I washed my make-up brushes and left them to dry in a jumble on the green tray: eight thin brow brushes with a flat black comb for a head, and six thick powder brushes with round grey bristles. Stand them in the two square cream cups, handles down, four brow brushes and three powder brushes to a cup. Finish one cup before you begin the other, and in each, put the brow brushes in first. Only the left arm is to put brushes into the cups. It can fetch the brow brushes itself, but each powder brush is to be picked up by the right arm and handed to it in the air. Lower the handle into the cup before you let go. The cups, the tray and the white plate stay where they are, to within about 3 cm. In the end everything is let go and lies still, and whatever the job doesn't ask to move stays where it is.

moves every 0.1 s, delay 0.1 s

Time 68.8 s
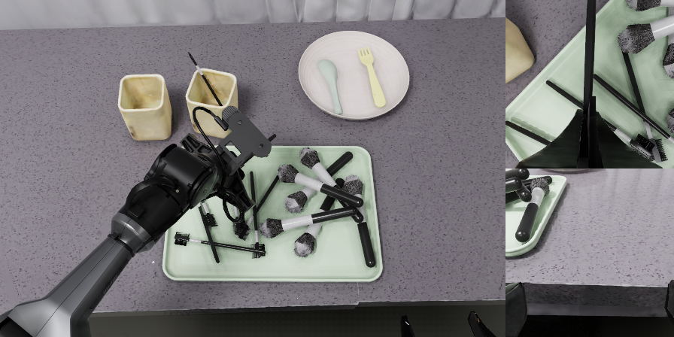C561 R570703287491532594600503508099 L491679352519583552548538421004

L477459531522521527496
L478463532521520529496
L479466531520519531496
L479466531519518532496
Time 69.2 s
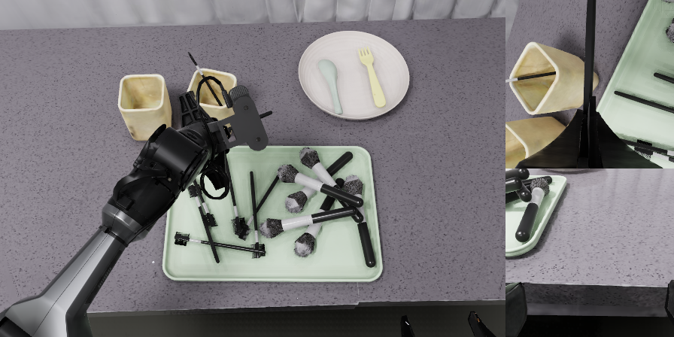C561 R570703287491532594600503508099 L487669361512576564518562424004

L480466531519517533496
L480466530518516533496
L481468529517515535496
L482468529516514536496
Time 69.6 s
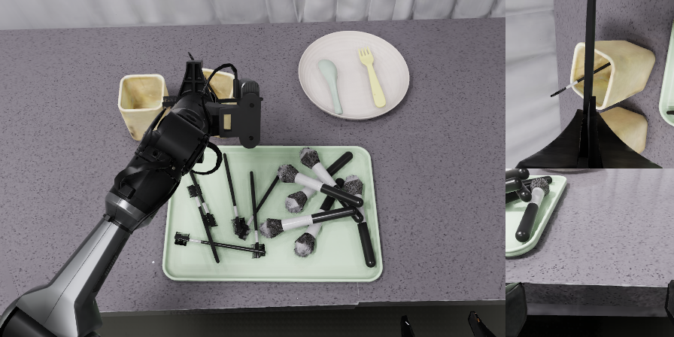C561 R570703287491532594600503508099 L482661369502566575479574436004

L484470528515513536496
L484471527515512537496
L486473526514511538496
L488473527514511538496
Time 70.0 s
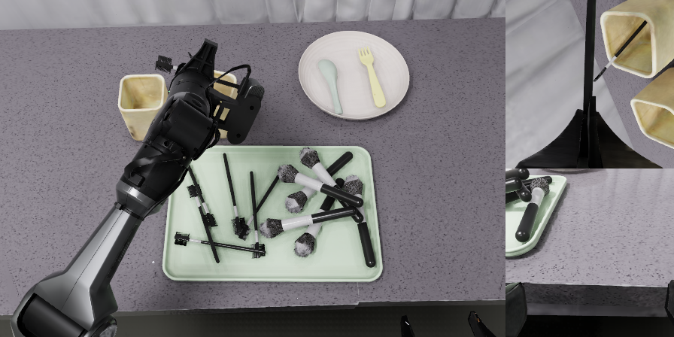C561 R570703287491532594600503508099 L478657378492556583441564451004

L492475527513511539496
L495476526512511539496
L498479525511510540496
L501481524511510540496
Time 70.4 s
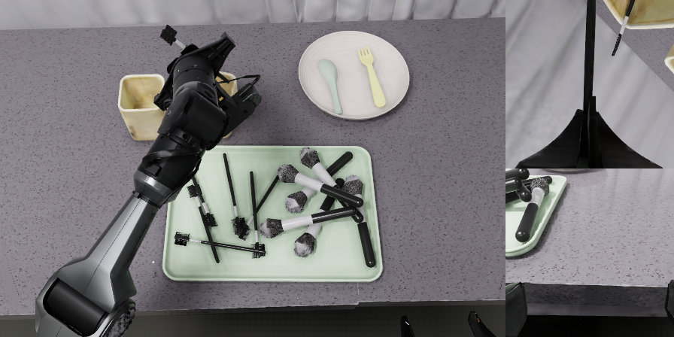C561 R570703287491532594600503508099 L476656387484545588414537465004

L503483519510509534496
L505484515509507528496
L504482509508505519496
L502479504507504514496
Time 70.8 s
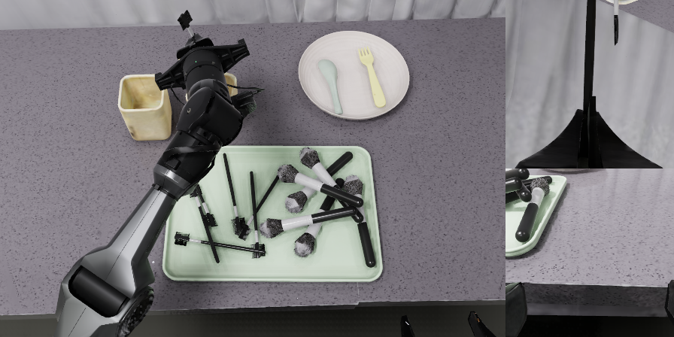C561 R570703287491532594600503508099 L477659393480537591403509475004

L500477501507502508496
L498475499507501505496
L498475498507501504496
L497476497507500504496
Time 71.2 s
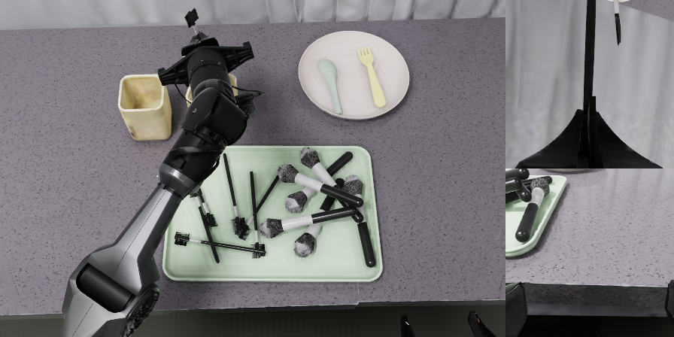C561 R570703287491532594600503508099 L478659394480536591403506477004

L497477497507500503496
L498480497506500502496
L498485497504500500496
L498491498
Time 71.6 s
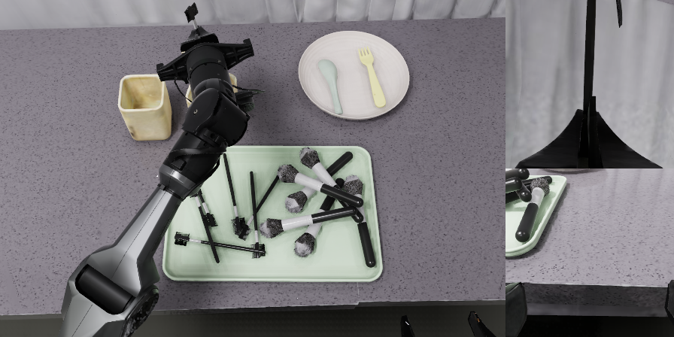C561 R570703287491532594600503508099 L477654394480530593403504477004

L499496499
hold
hold
hold
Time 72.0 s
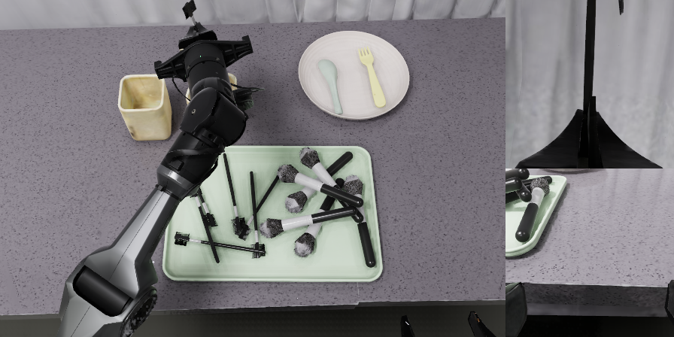C561 R570703287491532594600503508099 L477653394480529593403504477004

L501515501496500501496
L502530502493500503496
L504546503489500504496
L505555504488500504496
L506556505488500504496
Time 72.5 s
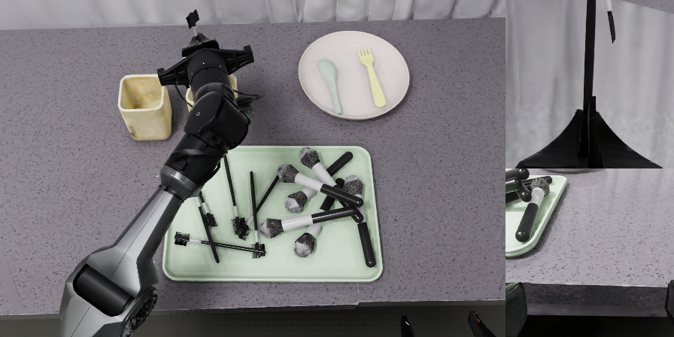C561 R570703287491532594600503508099 L477662394478536591403499477004

L507559505487500504496
L506552504489500503496
L505545503490500503496
L503534501492500502496
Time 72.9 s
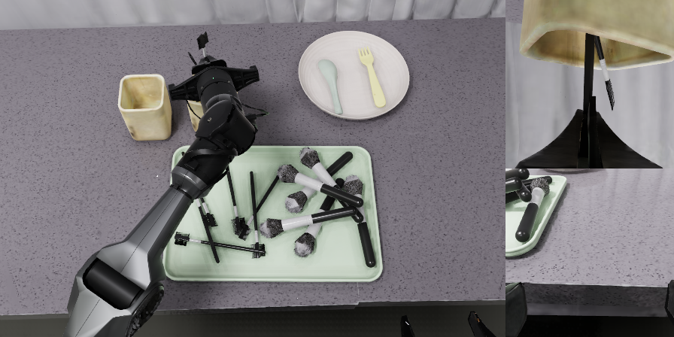C561 R570703287491532594600503508099 L479678395477545587403493478004

L502525500493500502496
L500516499495499502496
L499512499496499501496
L498509499497499501518
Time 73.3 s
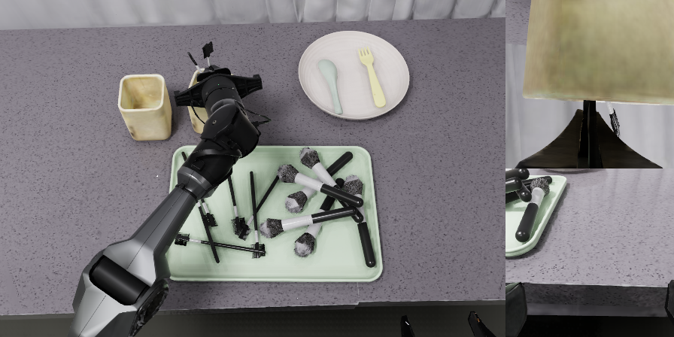C561 R570703287491532594600503508099 L480682395478546586403492479007

L497508498497499501518
L497508498497499501512
L497508498497499501500
L497507498497499501500
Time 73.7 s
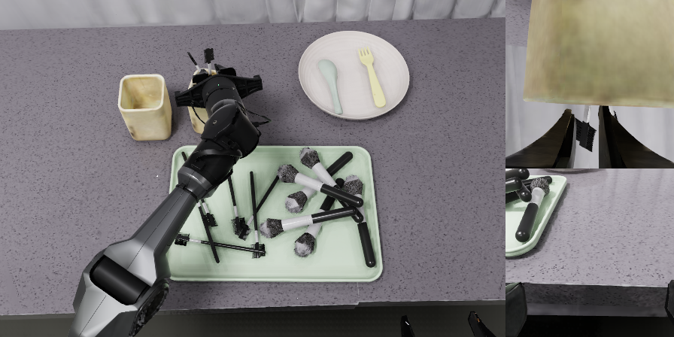C561 R570703287491532594600503508099 L480682395478547585403492479021

L497506499
L498503495
L500500491
L503496483
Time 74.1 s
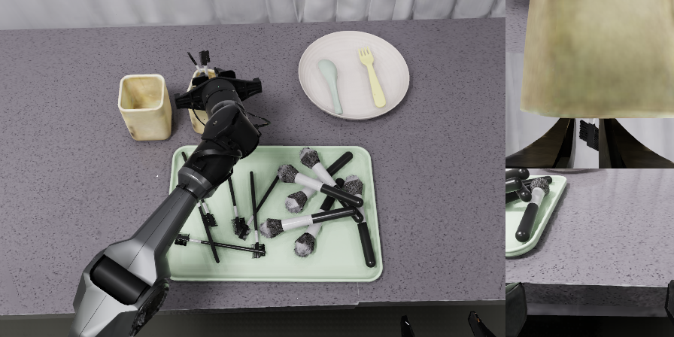C561 R570703287491532594600503508099 L479685394477550584403489479021

L506488476
L511477458503499498500
L514471443503499497500
L515478432499499495500
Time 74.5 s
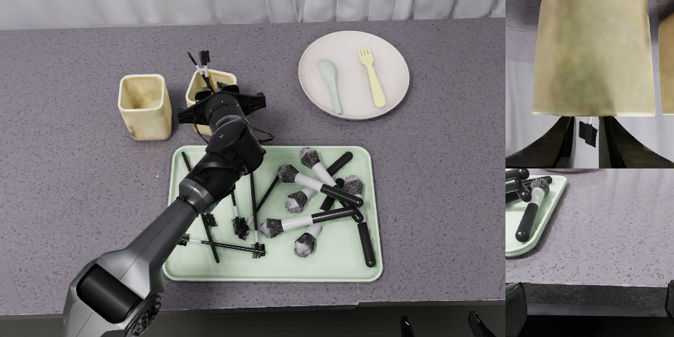C561 R570703287491532594600503508099 L483681381477550583403490479021

L514487428495499494500
L513513433489500494495
L513536437483500494495
L511555443479501496500
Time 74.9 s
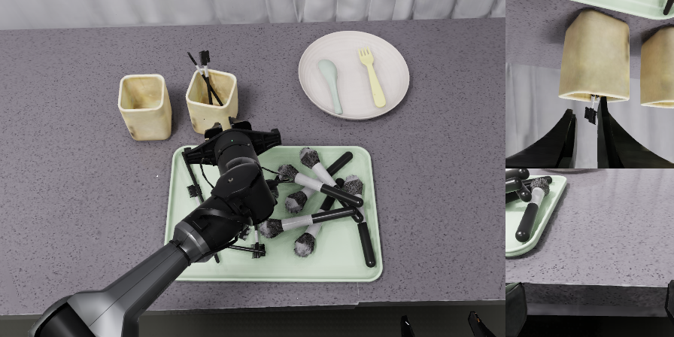C561 R570703287491532594600503508099 L489680358483559579402496482017

L509564445478501498500
L504557456481500499500
L502547465485499499500
L501533479491499499500
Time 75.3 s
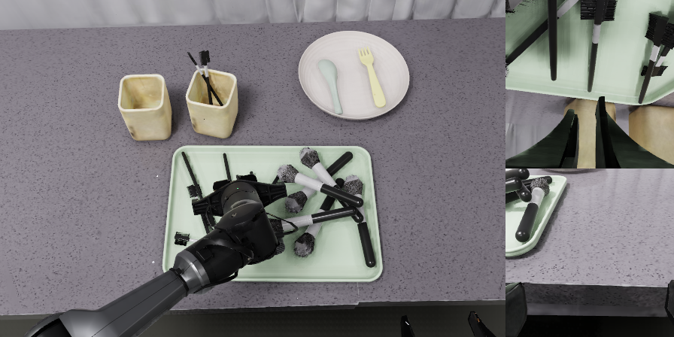C561 R570703287491532594600503508099 L491698341486575564401494485017

L500525487494499500500
L500517494496499500500
L500512496497499500500
L500510497
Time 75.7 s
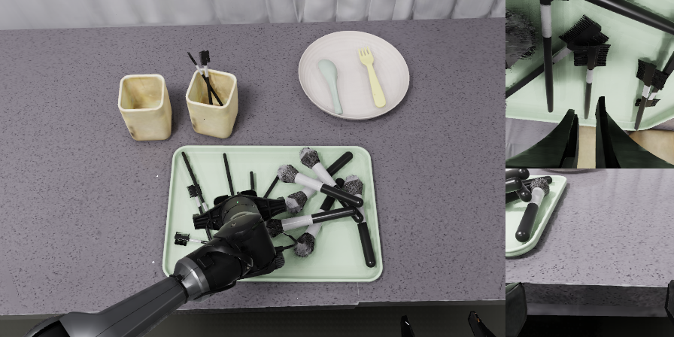C561 R570703287491532594600503508099 L491700340487577563401495485017

L499509497
L499509497498498501500
L498509497498498501500
L498509497
L499508498
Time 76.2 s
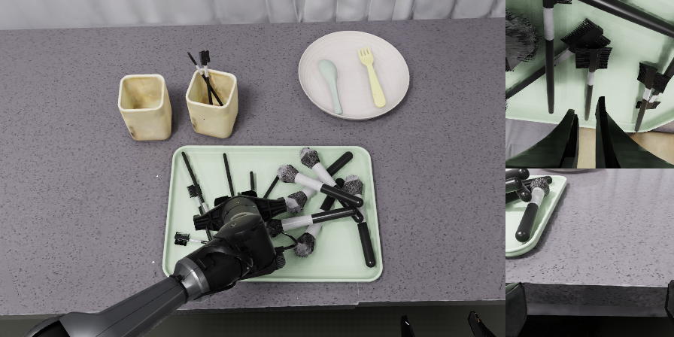C561 R570703287491532594600503508099 L491701339487577562401495484017

L499506498
L499505499
L499503499
L499502500
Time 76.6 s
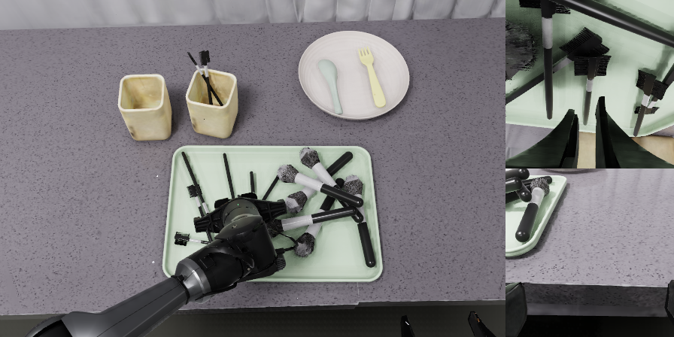C561 R570703287491532594600503508099 L491702339486577562401495484017

hold
hold
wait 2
L499511504
L498523509
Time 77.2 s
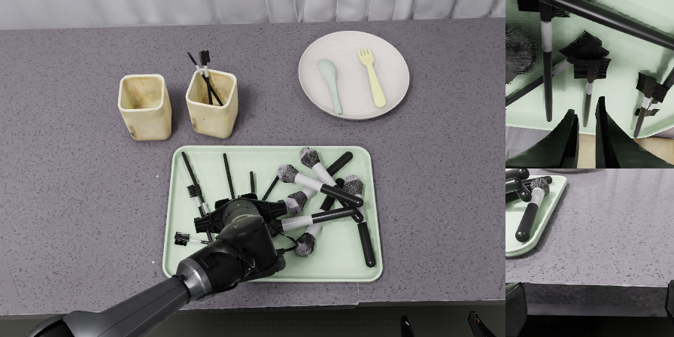C561 R570703287491532594600503508099 L491703339486578561401494484017

L497524509
L498519510
L499508508
L499502506
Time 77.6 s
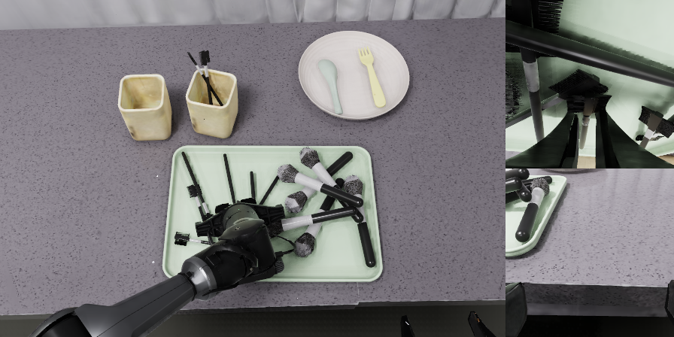C561 R570703287491532594600503508099 L491710340485578561402494484017

L498502504
L498502504
L498502504
L497502504
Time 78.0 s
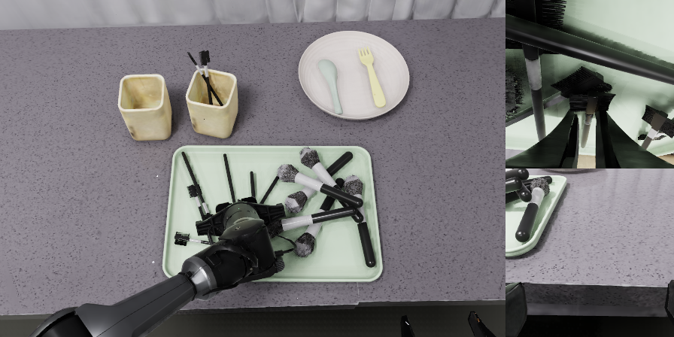C561 R570703287491532594600503508099 L491710341486578561401495484017

L498502503
L498502502
L498502500500500501483
L499502500500500500483
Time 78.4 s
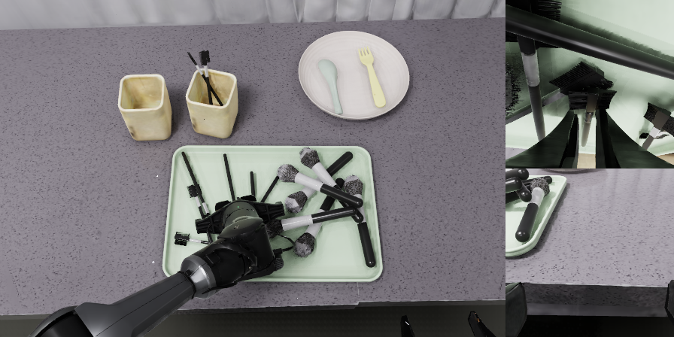C561 R570703287491532594600503508099 L490710342486577562401494484004

L500502499
L500502498
L500502498
L500502499
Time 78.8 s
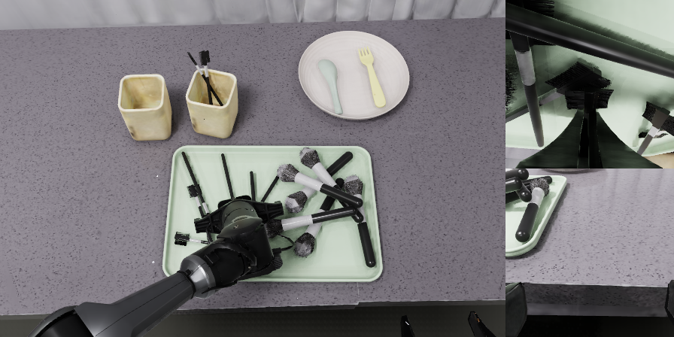C561 R570703287491532594600503508099 L490710342486577562401495484004

L500502498
L500502498
L500502499
L500502499
L500502498
L500502498
L500501499
L500495499
L500488500
L499474500
L500461500
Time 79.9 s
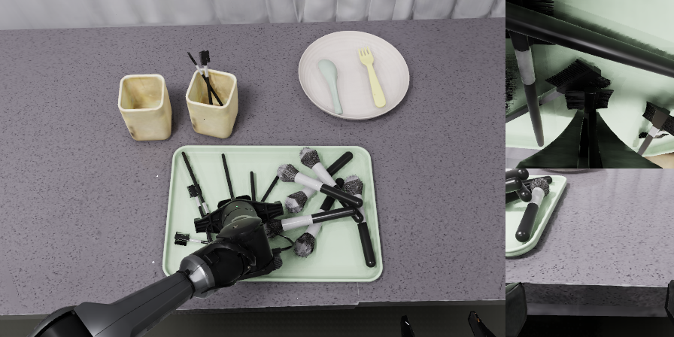C561 R570703287491532594600503508099 L490709342486578561401495485004

L499441503503493490496
L498426507505487480496
L497425509506481471496
L497430510505479467496
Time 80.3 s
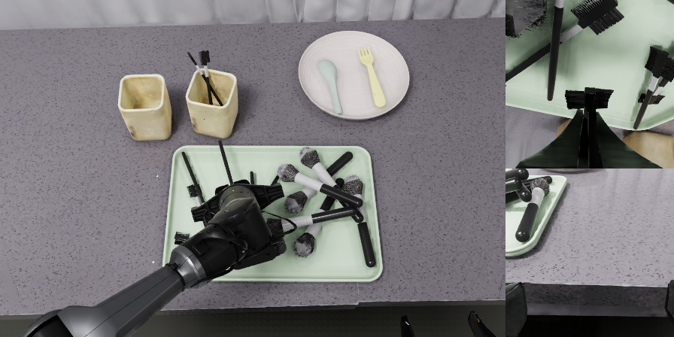C561 R570703287491532594600503508099 L490693344490578562404509474004

L498438510505478464496
L499441510505478463496
L500442511504478463496
L502442512504479462496
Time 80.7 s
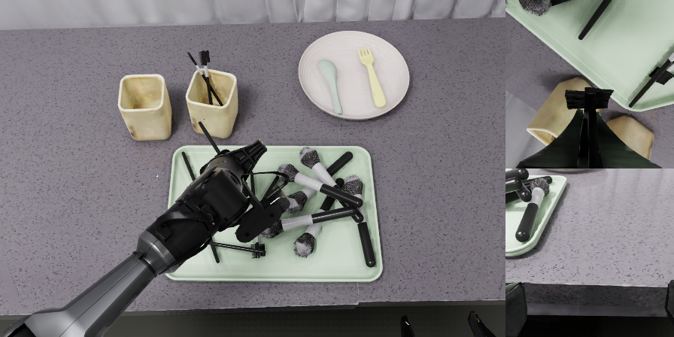C561 R570703287491532594600503508099 L490679348501578563423540451004

L502443512504479461496
L502443512504479461496
L503443514504480460496
L504443515504480459496
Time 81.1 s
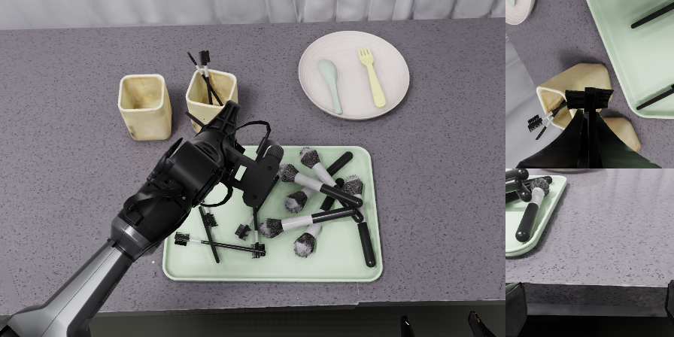C561 R570703287491532594600503508099 L489667354511575565457562434004

L504445517503481459496
L506447518503481458496
L506451521502481459496
L506453523501482458496
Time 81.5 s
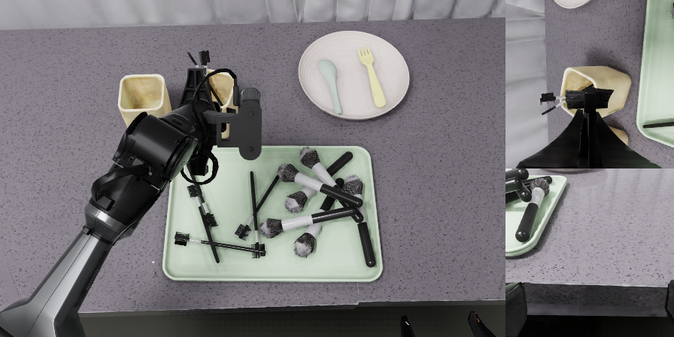C561 R570703287491532594600503508099 L488656360521571568501569428004

L506455525501482458496
L506457526501483458496
L505459528500483458496
L504461530500483458496
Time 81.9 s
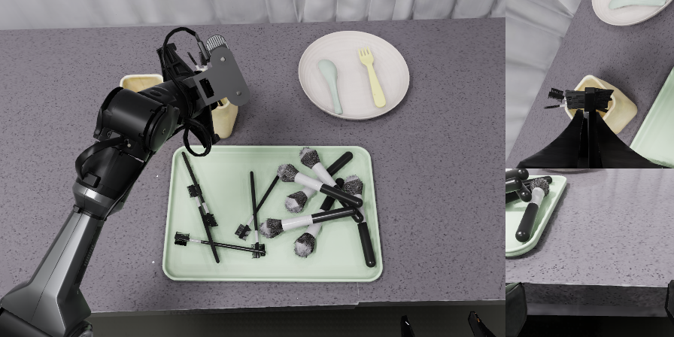C561 R570703287491532594600503508099 L486651371530565569547553430004

L503465533499483457496
L502470534499483457496
L503472530500486463496
L504472525502489469496
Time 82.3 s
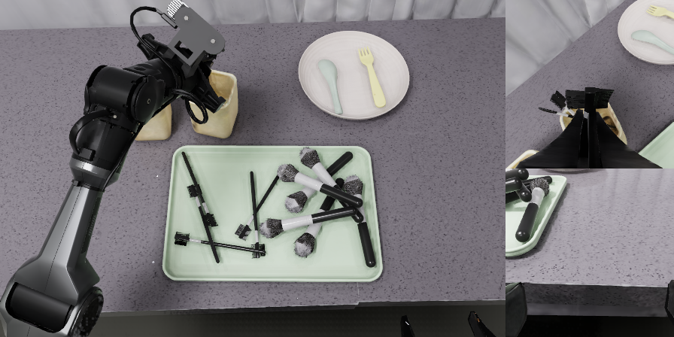C561 R570703287491532594600503508099 L483653382535563570574527439004

L506468516505494477496
L507465509507497482496
L508461502509500486496
L509459498510501489496
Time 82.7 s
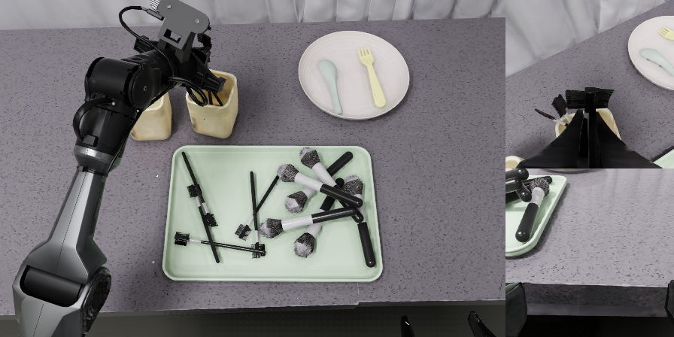C561 R570703287491532594600503508099 L482656388537561570582514445004

L509458497510501491496
L509459497511502491496
L509459496511502492496
L508459496511502492496
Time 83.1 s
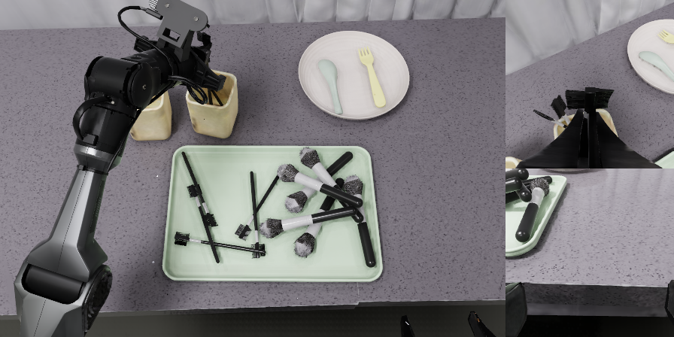C561 R570703287491532594600503508099 L483655388538561570583512445004

L507461496510501493496
L505468496508501495496
L503481497505501497496
L503493499
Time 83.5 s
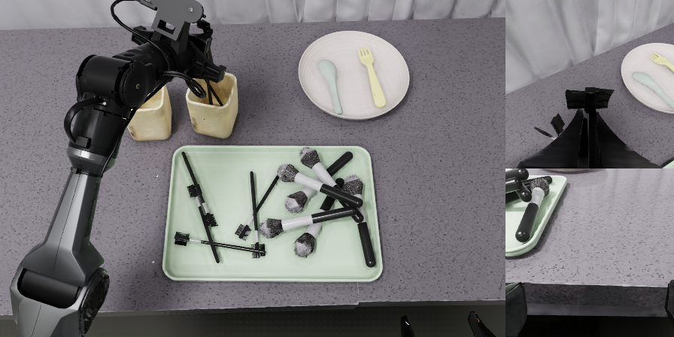C561 R570703287491532594600503508099 L484645387542552575583512445004

L503500500
L502504501
L501504501
L500504501
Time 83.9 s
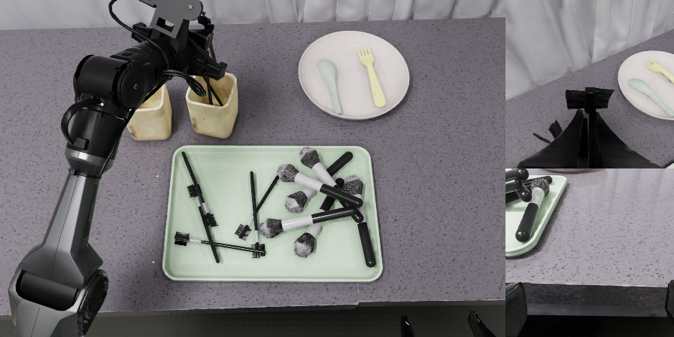C561 R570703287491532594600503508099 L485644387542551575583512445004

L500504501
L500504501
L500504501
L500504501
L500503501
L500502501
L499502500
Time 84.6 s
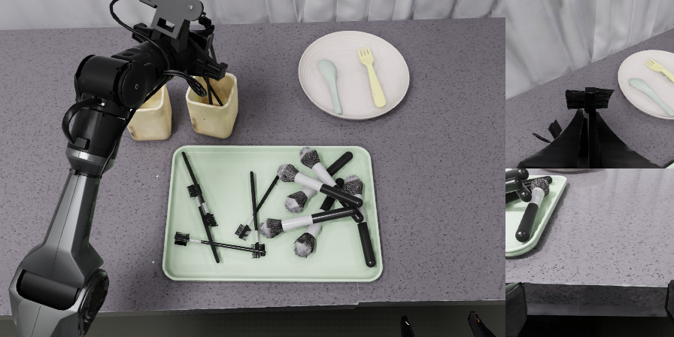C561 R570703287491532594600503508099 L485645388542551575583512445004

hold
hold
L499496499
L499495499
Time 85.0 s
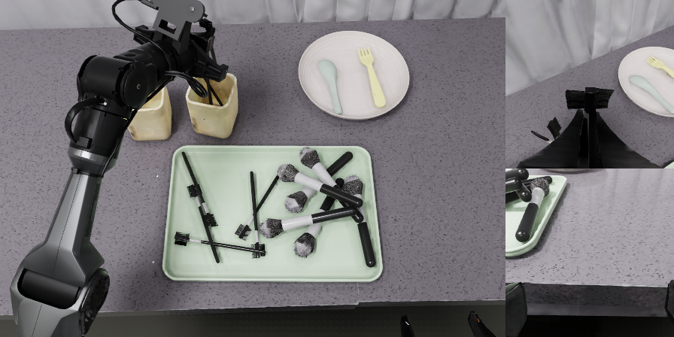C561 R570703287491532594600503508099 L485646388542552574583512445004

L499496499
L499497499
L499498499
L499498499
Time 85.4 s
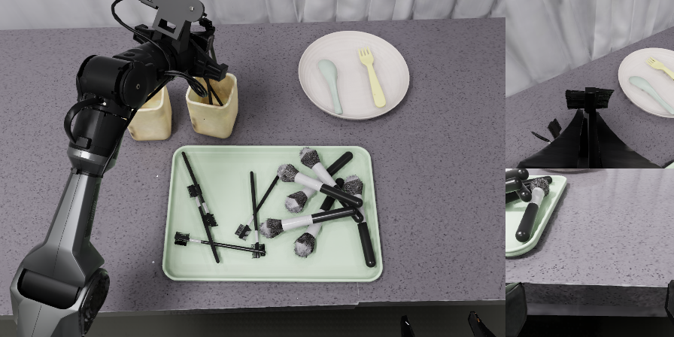C561 R570703287491532594600503508099 L485645387542552575583512445004

hold
hold
hold
hold
hold
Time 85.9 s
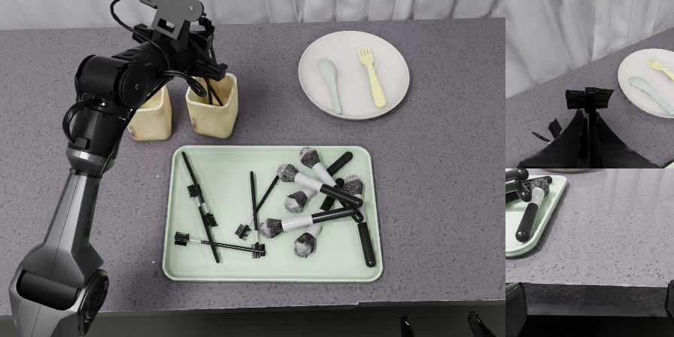C561 R570703287491532594600503508099 L485645387542552575583512445004

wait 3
L501516504497500501496
L502533508493500502496
L502548511490500503496
L503557513489500503496
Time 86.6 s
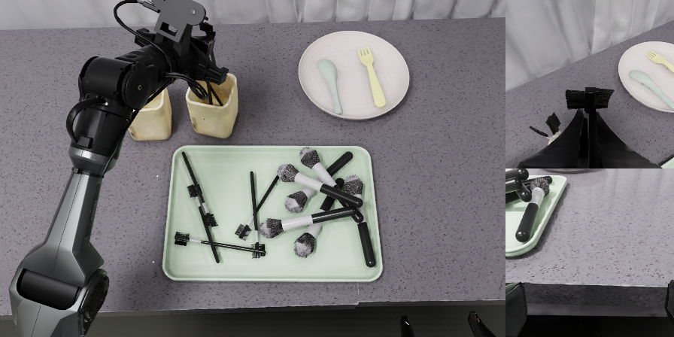C561 R570703287491532594600503508099 L485651388541556572582511444004

L503561513488500504496
L503558513489500504496
L502548510491499503496
L501541507492500503496
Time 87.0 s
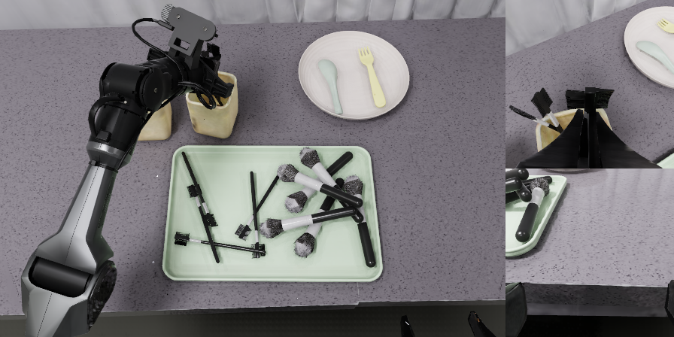C561 R570703287491532594600503508099 L486671392539566564582507443004

L500529505494500502496
L500521504496500502496
L500512502
L500506500
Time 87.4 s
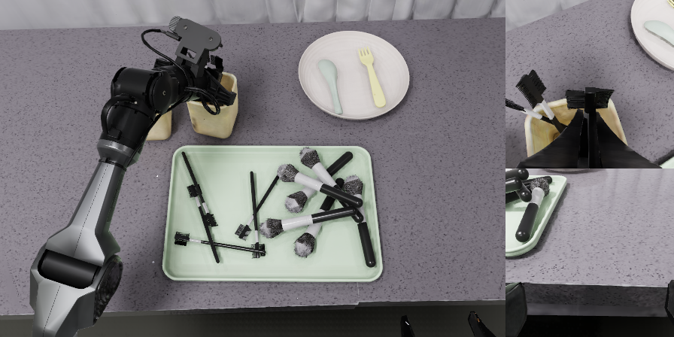C561 R570703287491532594600503508099 L486677393538569562582506443004

L500503500499500501518
L500503499499500501518
L500503499499500501512
L500504499
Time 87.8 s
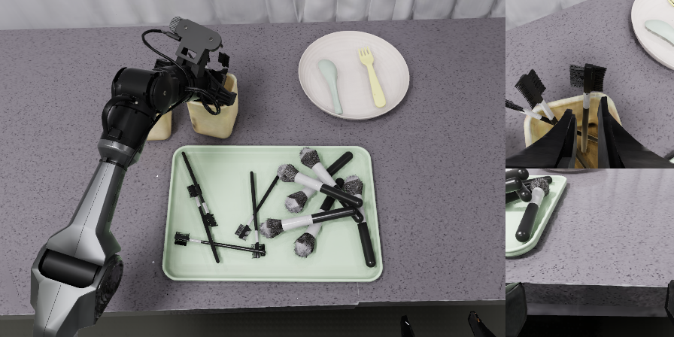C561 R570703287491532594600503508099 L486677393538569562582506443020

L500504499
L500503499
L497503495
L495502491
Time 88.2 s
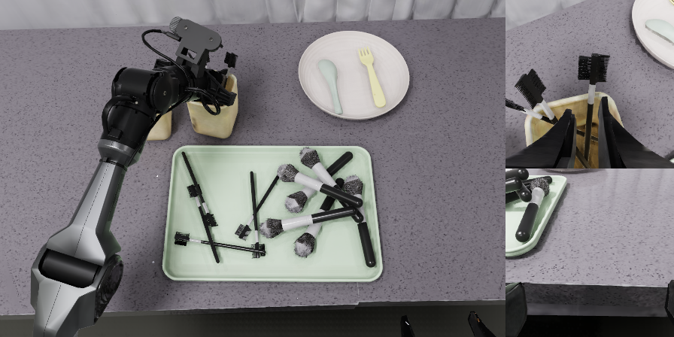C561 R570703287491532594600503508099 L485679392537571560582506443020

L491498484
L488489481
L484485467505505506500
L481486455507511513500
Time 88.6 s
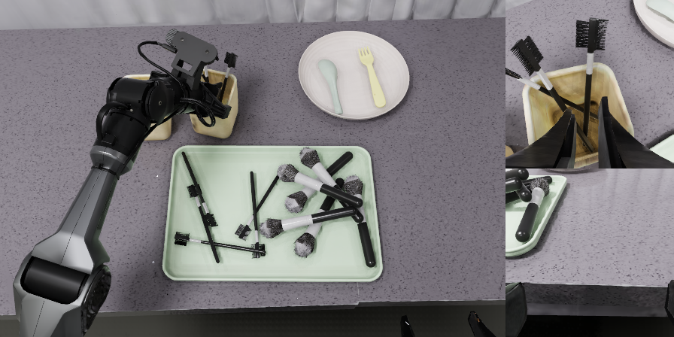C561 R570703287491532594600503508099 L482679385536572559581508442020

L486493454508518521500
L492500461509522526500
L499508469508524529500
L501513473507525531500
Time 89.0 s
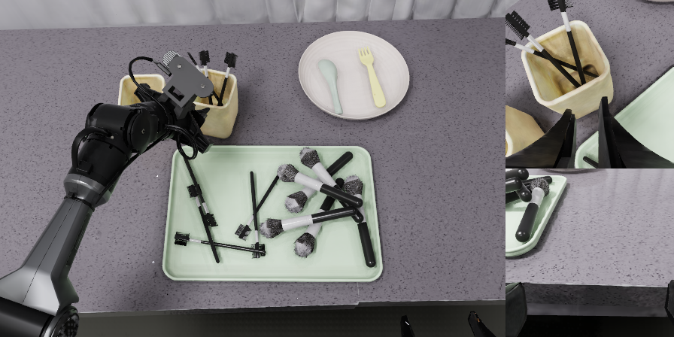C561 R570703287491532594600503508099 L478677370530576558561531427020

L501516476506525531500
L500517478505526531500
L500519479503526531500
L499520480502526532500
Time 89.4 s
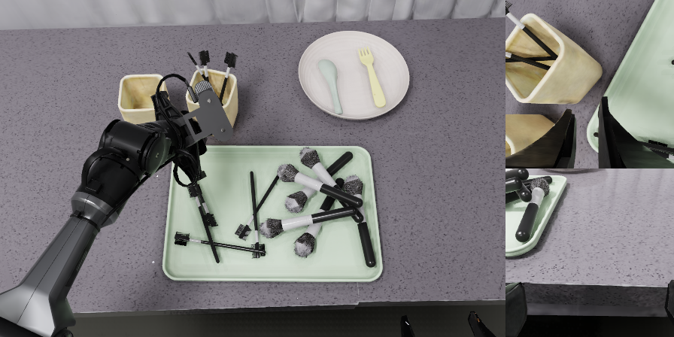C561 R570703287491532594600503508099 L480680362522580556523552418020

L498521481501525533500
L497521482501525533500
L496522483500525533500
L495521484499525533500
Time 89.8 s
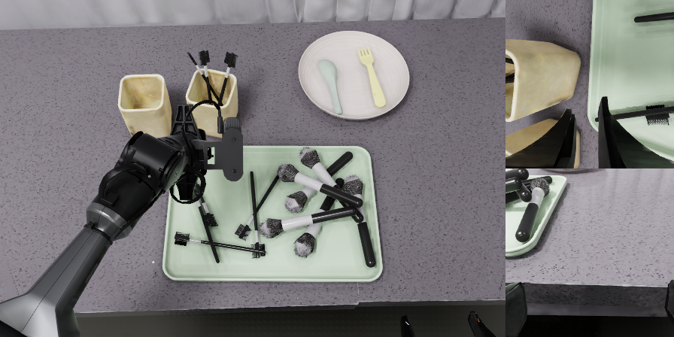C561 R570703287491532594600503508099 L480685356512583555481556419020

L494521486499525534500
L493521487498525535500
L492522488497524535500
L492524488497524536500
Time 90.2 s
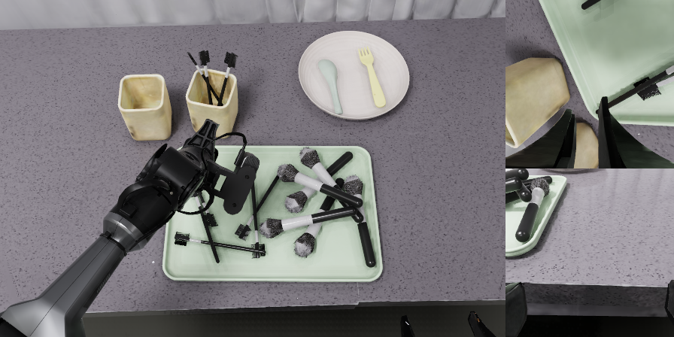C561 R570703287491532594600503508099 L480688351500583555438543435020

L492526489496524537500
L491527490495523538500
L490526491494523539500
L489525492494522540500
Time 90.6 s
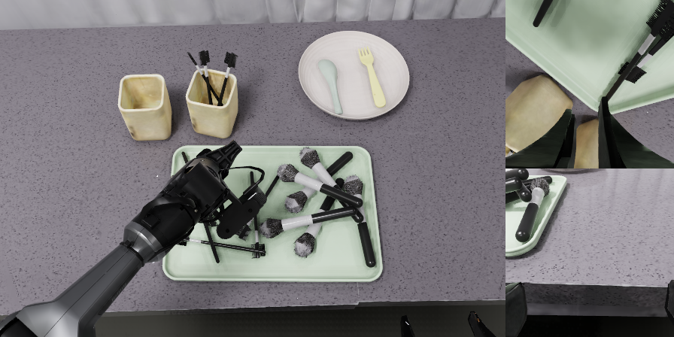C561 R570703287491532594600503508099 L480692348488582556412517456020

L489525492494522541500
L489525493494521541500
L487524494494517537500
L486521495495512532500
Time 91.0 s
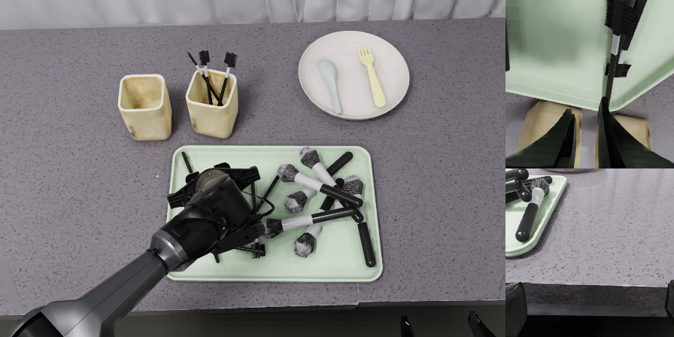C561 R570703287491532594600503508099 L480696346479578559403490478020

L484519497496507526500
L483517498496503521500
L482514498497500517500
L482512497497498514500
